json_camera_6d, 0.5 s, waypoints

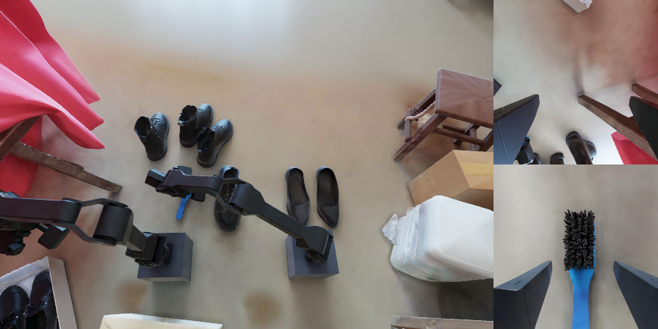R -249 101 1099, -5 10 99, 97 23 3, 59. L -567 162 766, -18 27 94, -84 -54 0, 86. Camera 1085, 1 -46 -89
{"right": {"position": [-0.249, 0.101, 1.099], "rotation": [0.226, -0.968, 0.114, 0.973, 0.230, 0.026], "gripper": 0.059}, "left": {"position": [-0.567, 0.162, 0.766], "rotation": [-0.511, 0.794, -0.329, -0.840, -0.543, -0.005], "gripper": 0.086}}

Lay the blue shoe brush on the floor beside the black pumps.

{"right": {"position": [-0.252, 0.105, 1.135], "rotation": [0.227, -0.967, 0.114, 0.973, 0.231, 0.025], "gripper": 0.060}, "left": {"position": [-0.567, 0.162, 0.767], "rotation": [-0.511, 0.794, -0.329, -0.840, -0.543, -0.005], "gripper": 0.086}}
